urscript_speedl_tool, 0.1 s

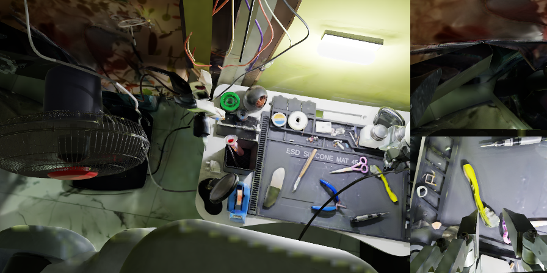R 459 899 131, 4 96 -29, -99 0 -13, 27. L -451 813 419, 39 82 42, 74 0 -68, 101. Camera 974, 0 97 24, 100 0 0

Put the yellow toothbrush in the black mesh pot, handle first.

speedl(in_tool([0.002, -0.009, 0.019, 0.07, 0.09, -0.36]), a=5) # right
rq_move(182) # right
speedl(in_tool([0.000, 0.000, 0.000, 0.00, 0.00, 0.00]), a=5) # left
rq_move(0) # left
